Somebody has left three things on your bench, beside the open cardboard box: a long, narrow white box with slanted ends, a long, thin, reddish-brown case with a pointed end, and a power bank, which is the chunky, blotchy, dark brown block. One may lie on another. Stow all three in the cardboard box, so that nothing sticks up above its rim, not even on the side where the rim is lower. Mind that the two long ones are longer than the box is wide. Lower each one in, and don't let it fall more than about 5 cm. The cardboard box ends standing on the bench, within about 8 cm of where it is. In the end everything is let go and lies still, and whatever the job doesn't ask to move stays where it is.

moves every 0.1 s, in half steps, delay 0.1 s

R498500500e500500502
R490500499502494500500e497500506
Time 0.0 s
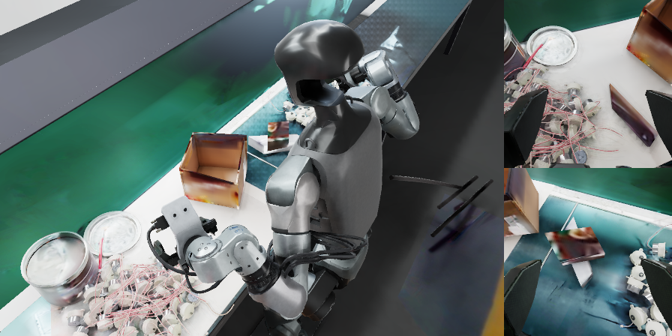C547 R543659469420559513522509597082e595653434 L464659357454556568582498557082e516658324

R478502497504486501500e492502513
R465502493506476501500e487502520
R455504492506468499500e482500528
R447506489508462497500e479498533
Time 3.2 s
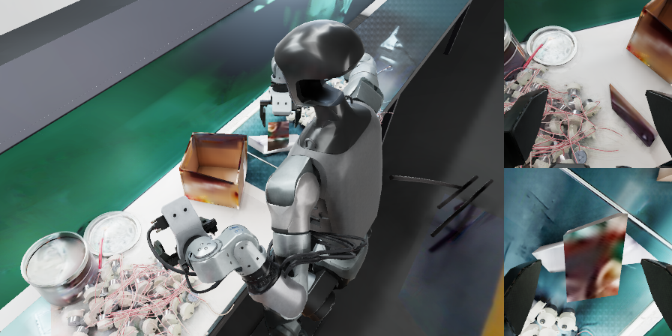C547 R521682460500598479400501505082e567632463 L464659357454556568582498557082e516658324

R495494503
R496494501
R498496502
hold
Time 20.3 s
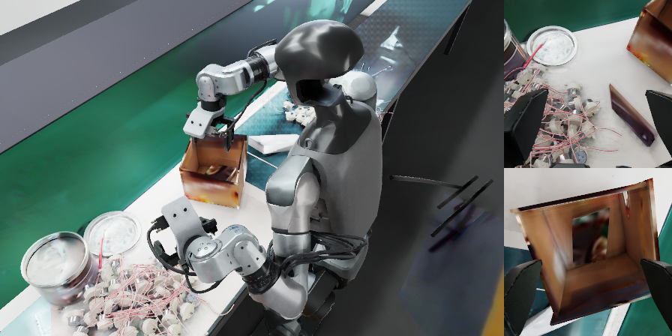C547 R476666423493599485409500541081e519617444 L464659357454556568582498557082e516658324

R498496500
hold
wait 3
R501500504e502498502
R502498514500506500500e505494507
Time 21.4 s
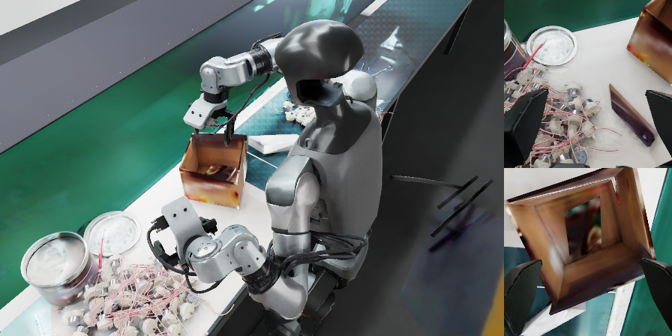C547 R477664431488598486415497553081e524613448 L464659357454556568582498557082e516658324

R545504583506544499500e544472534
R561508585507548495500e550472533
R575510587507552491500e554474532
R590512583506554489500e559476528
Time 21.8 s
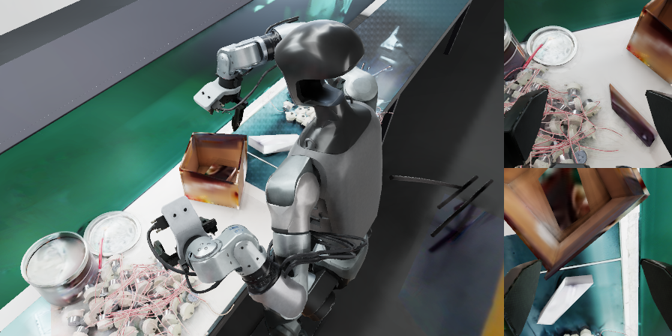C547 R485663447484599494435494576081e533608454 L464659357454556568582498557082e516658324

R603514577504556486500e563478527
R610518564502554482500e564482521
R613518548501548480500e560486516
R611518531499542480500e557490512
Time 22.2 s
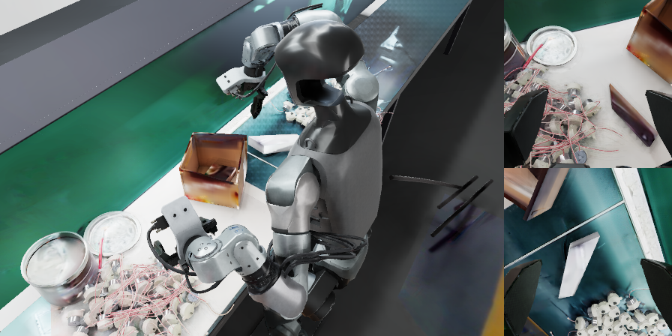C547 R502664460489599501464495593081e544604458 L464659357454556568582498557082e516658324

R602518518497536479500e551492509
R588518506495530481500e542496506
R571516500494522483500e530498504
R549512499496514487500e520500503
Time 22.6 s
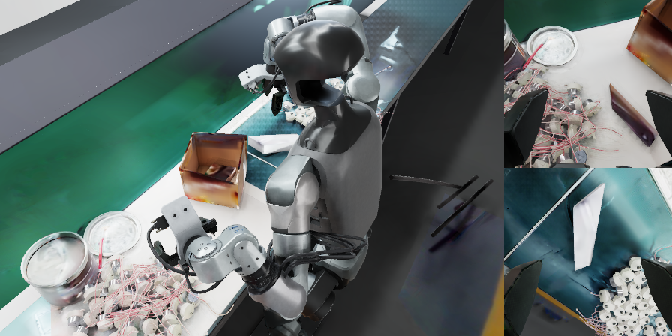C547 R517665463497600501483499598081e552602460 L464659357454556568582498557082e516658324

R527508498499506492500e508502501
R514508498499502494500
R508506499
R506506499
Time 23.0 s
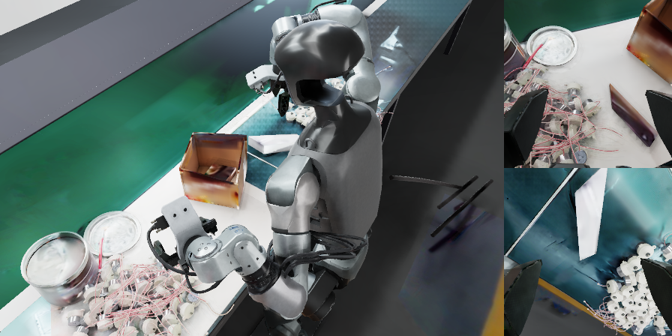C547 R520665463499600500485500599081e554602460 L464659357454556568582498557082e516658324

R506506501
R506506503
R504506503
R504504501
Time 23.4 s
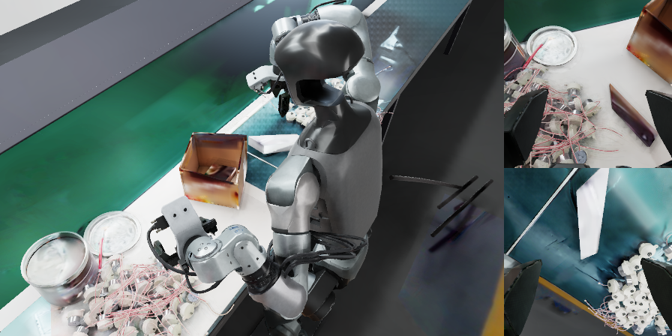C547 R520666463501600500485500599081e554603460 L464659357454556568582498557082e516658324

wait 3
L500500502e498500500
L497500508500504502500e494500501
L496498518497510504500e488500502
L494498529495518507500e481500504
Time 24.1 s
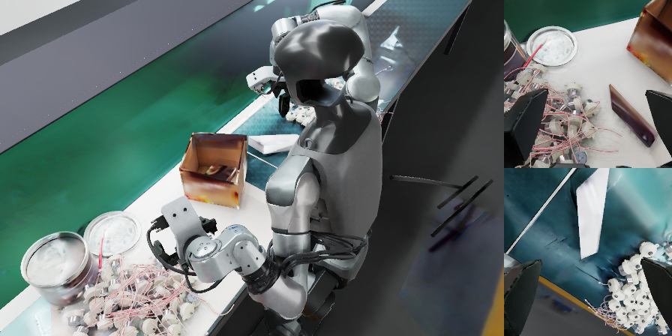C547 R521666463501600500485500599081e554603460 L464659358455556569583499555082e515659324

L493496537494524511500e475500505
L492496545492528513500e471502506
L491496553490534515500e465500507
L492496559489538519500e460496509
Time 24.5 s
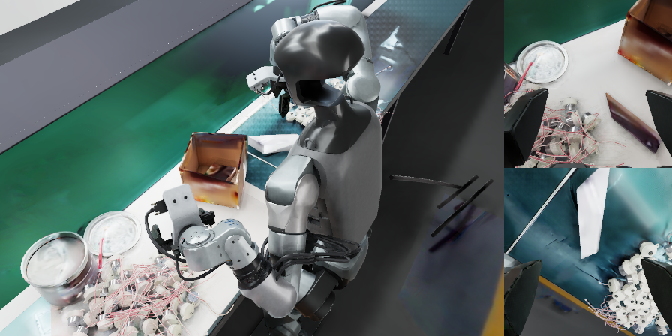C547 R521666463501600500485500599081e554603460 L463657366463556574591507540082e510659325

L495496566489542521500e458496510
L498492572487544524500e454494514
L504492575484548526500e449490515
L508494576482550530500e449486515
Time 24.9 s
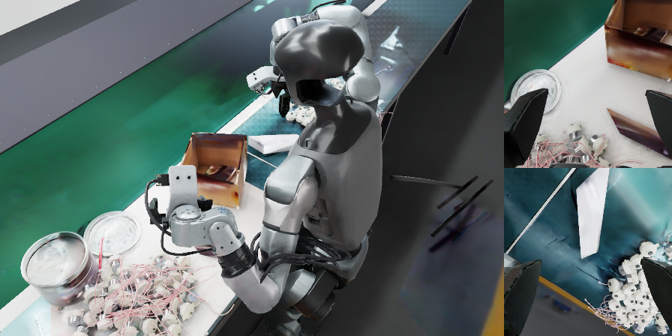C547 R521666463501600500485500599081e554603460 L463656378476557578596522514082e502657327

L514496577482552532500e451484518
L518498577481554534500e449480517
L524502574479556535500e451476520
L529506569477558537500e453470520
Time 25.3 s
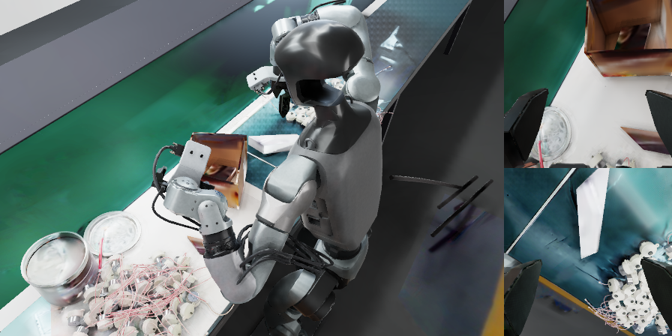C547 R521666463501600500485500599081e554603460 L466655392489563577589541479082e493654330

L532508563476558539500e455466520
L533512555474556539500e457462518
L534520545473554539500e461460517
L534526533473554537500e468458516
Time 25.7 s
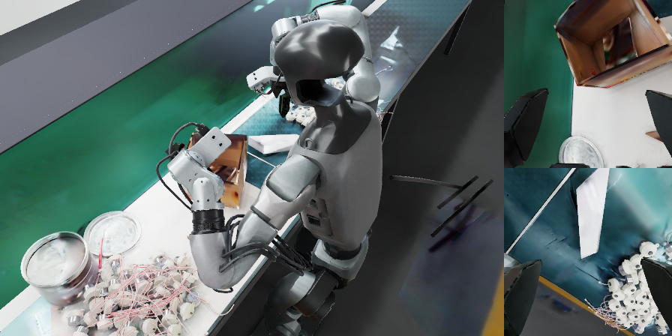C547 R521666463501600500485500599081e554603460 L472656402498573569563554444082e485647333

L531532522471552536500e472456512
L524534513471550534500e476454511
L520536503469548532500e479452509
L517540492470546528500e485454506
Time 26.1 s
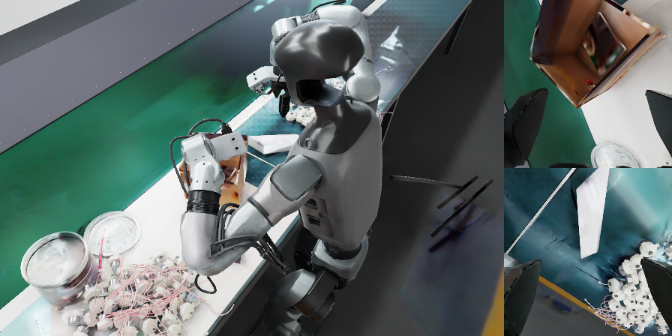C547 R521666463501600500485500599081e554603460 L477662405501584554530552420082e481639335

L513542482468542526500e489454505
L508542471468538524500e494456501
L503538462469534520500e498456498
L502538456470532516500e503460496
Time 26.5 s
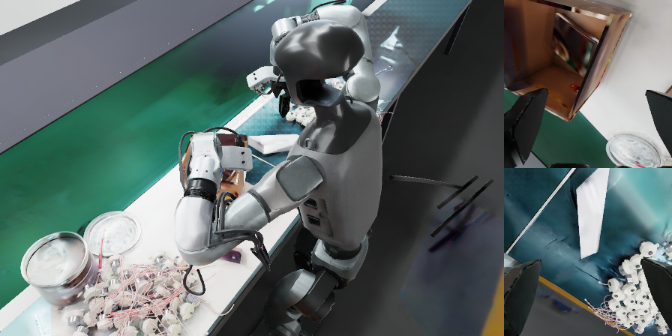C547 R521666463501600500485500599081e554603460 L479669400499593537502537407082e479630335

L496534453472528514500e505462495
L497532449472524510500e509466493
L497528445473520506500e511470491
L499524445475516503500e514472490
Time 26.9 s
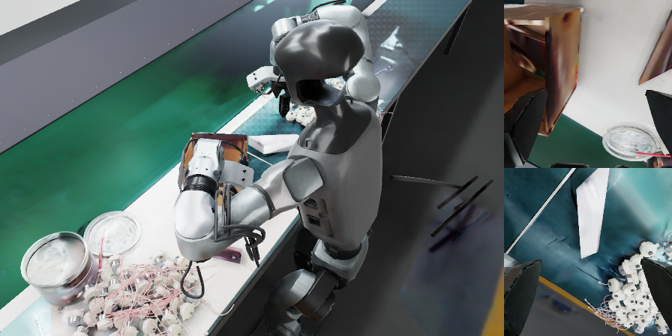C547 R521666463501600500485500599081e554603460 L478674391496598521485520403082e481624334

L499522445478514501500e514476488
L501520448480512499500e516478488
L503518448482510498500e516482488
L504514454486508496500e516484488
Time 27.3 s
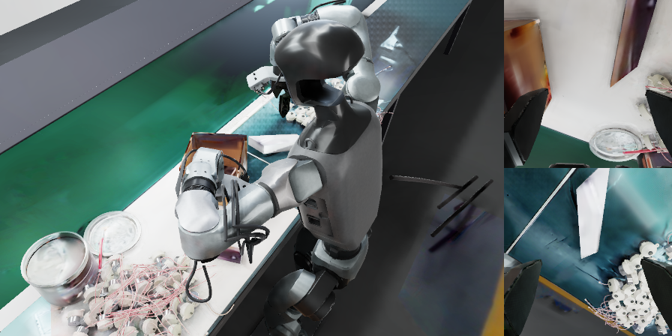C547 R521666463501600500485500599081e554603460 L479678381497600508478508403082e483620332

L508512459489506494500e516488488
L507508467491504495500e514490490
L506506475492504497500e511492491
L503502480e509494493
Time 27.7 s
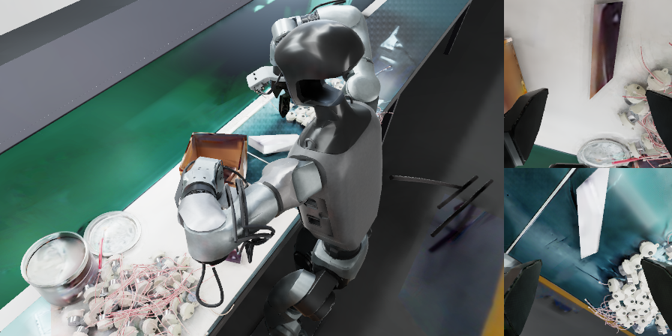C547 R521666463501600500485500599081e554603460 L480680374501600501476501403082e486618330

L500500486498502500500e507496495
L499500494e505498497
Le500500500
L496498501
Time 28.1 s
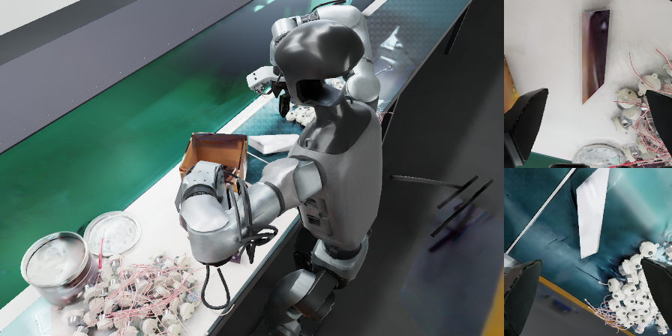C547 R521666463501600500485500599081e554603460 L481680372502600500475500403082e487617329

L495496503
L495496503
L495498503
hold
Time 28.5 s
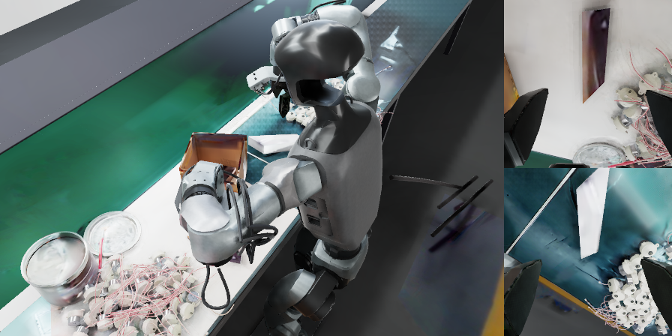C547 R521666463501600500485500599081e554603460 L481680372501600500475500403082e487617329

hold
hold
hold
L498512502500500500483
L496522501500500500483
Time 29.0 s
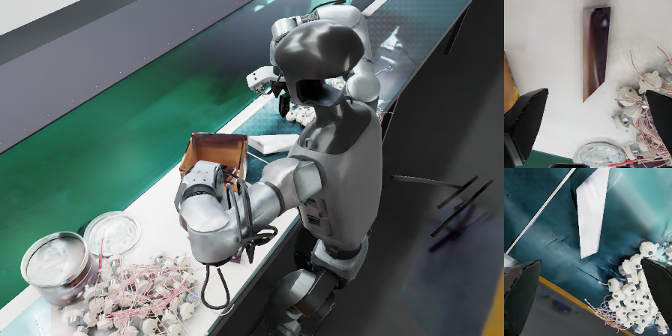C547 R521666463501600500485500599081e554603460 L480680373501600500474501403074e486618329

L494532501500500500491
L492534501
L492534501
L494528499
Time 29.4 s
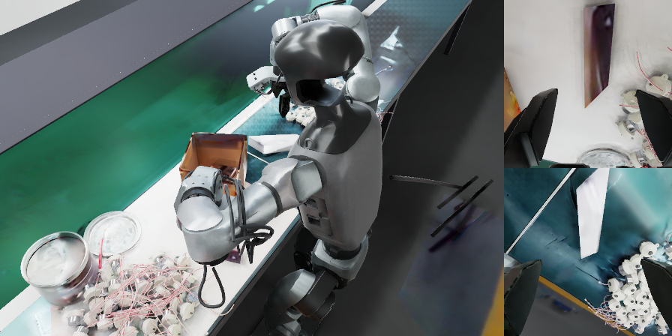C547 R521666463501600500485500599081e554603460 L480686373502600501474501404065e484620331

L496528497
L496530497
L498532498
L498530498
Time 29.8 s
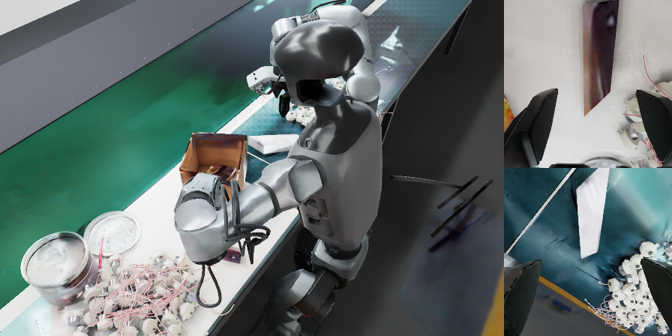C547 R521666463501600500485500599081e554603460 L479691373502600501474501403065e482622332

L498528498
L498526498
L498522498
L500516498
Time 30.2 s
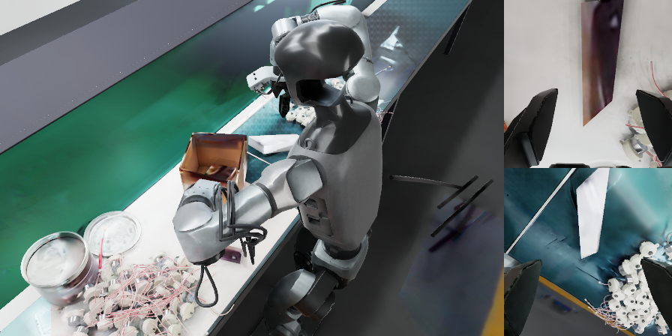C547 R521666463501600500485500599081e554603460 L479695373501600500474501403065e481624333

L500514498
L500514498
L500516498
L501514496
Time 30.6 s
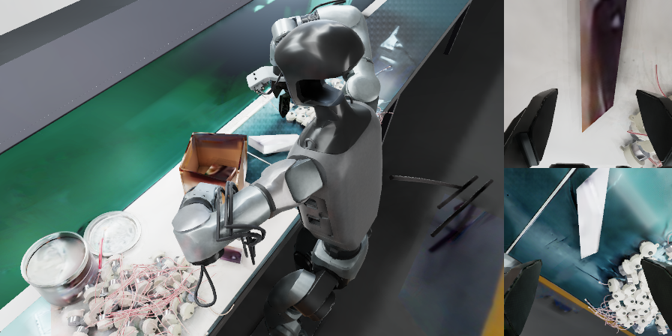C547 R521666463501600500485500599081e554603460 L479698373501600501474501403065e480626334

L501514496
L500512498
L500510498
L500510498
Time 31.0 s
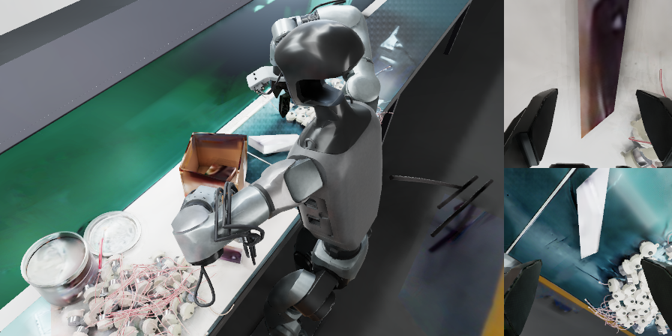C547 R521666463501600500485500599081e554603460 L479700373501600501475501403065e480627334

L502510498
L502510498
L502508498
L500508498
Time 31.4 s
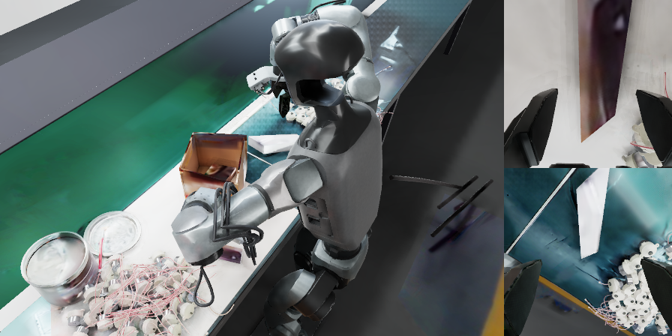C547 R521666463501600500485500599081e554603460 L479701373501600500475501403065e480628335

L502510498
L503510496
L503510496
L500510498
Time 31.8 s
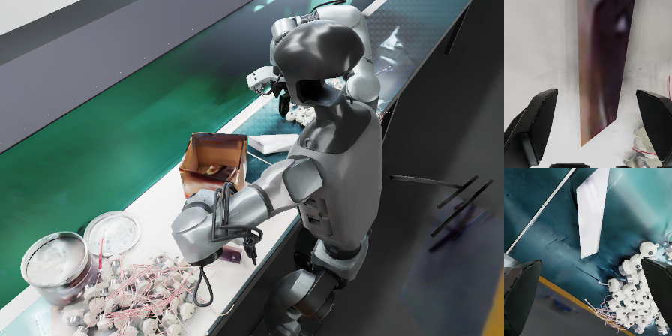C547 R521666463501600500485500599081e554603460 L479703373501600500475501403065e479628335

L500510498
L500508498
L503504496
hold
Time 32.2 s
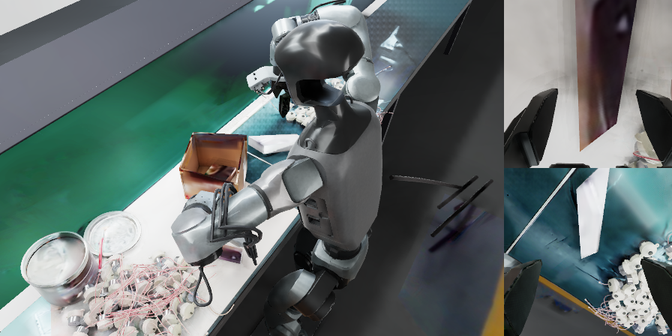C547 R521666463501600500485500599081e554603460 L479704373501600500475501403065e479629335

hold
hold
hold
hold
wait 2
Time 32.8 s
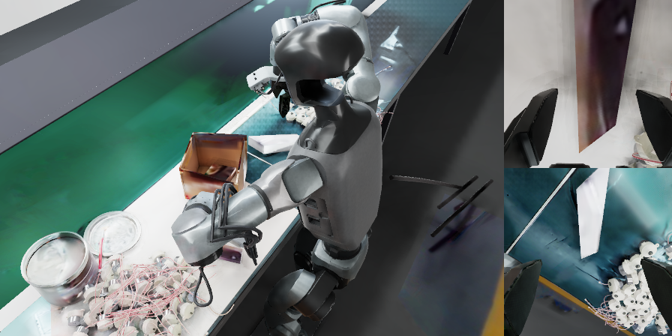C547 R521666463501600500485500599081e554603460 L479704373501600500475501403065e479629335

hold
hold
L500500500500498500460
L500500500500498500460
L500500500500500498460
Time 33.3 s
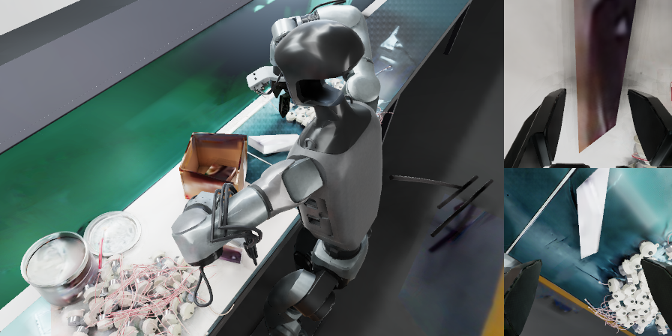C547 R521666463501600500485500599081e554603460 L479704373501600500475501403034e479629335

L500500500500500500466
L498500500500500500466
L498500500500500500466
L500488500
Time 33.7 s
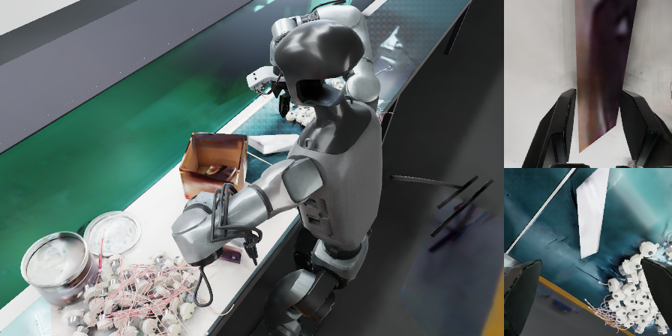C547 R521666463501600500485500599081e554603460 L479704373501600501475501403034e479629335

L498476500
L499470504
L503468506
L505468505
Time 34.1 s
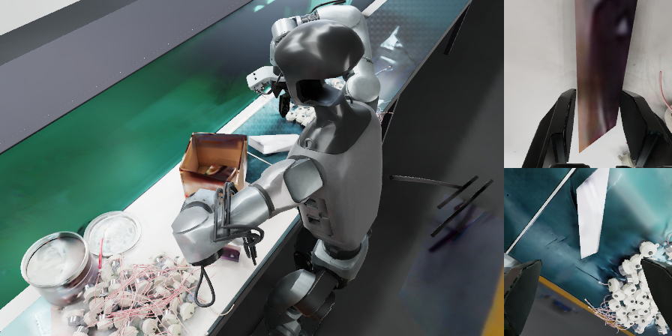C547 R521666463501600500485500599081e554603460 L478700372500600500476500403034e480626334

L505464505
L505464505
L503464506
L503466505
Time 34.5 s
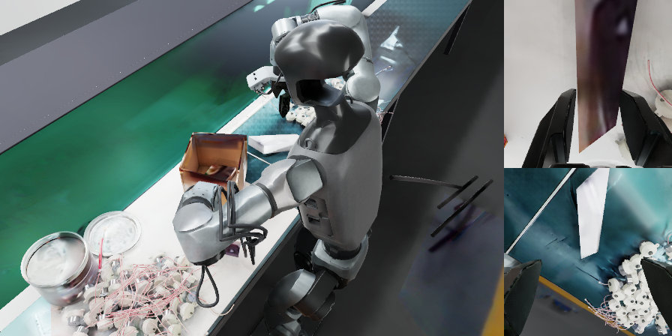C547 R521666463501600500485500599081e554603460 L478694372500600500476500403034e482623332

L505464505
L503470505
L505470505
L503468505
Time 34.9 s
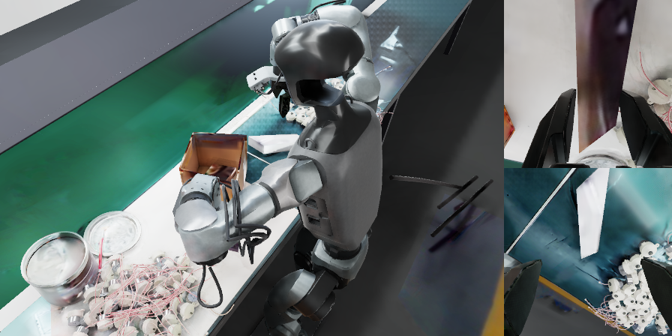C547 R521666463501600500485500599081e554603460 L478689372501600500476500403034e483620331

L503464505
L503464505
L503464505
L503464505
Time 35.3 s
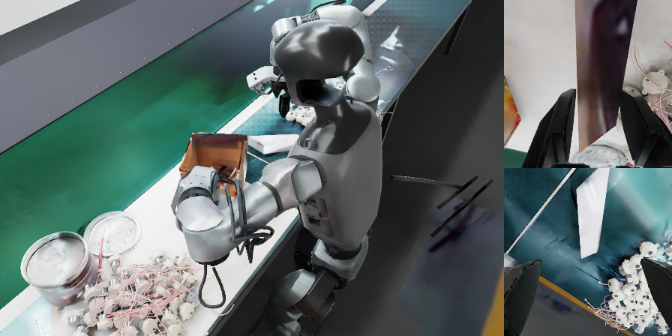C547 R521666463501600500485500599081e554603460 L478682372500600500476500403034e485618330

L503466505
L503470505
L503470505
L501468504
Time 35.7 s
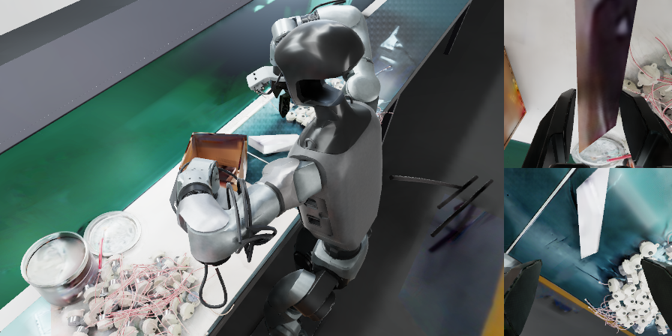C547 R521666463501600500485500599081e554603460 L478677373501600500475500403034e487617329

L501464504
L501464504
L502464502
L500464502
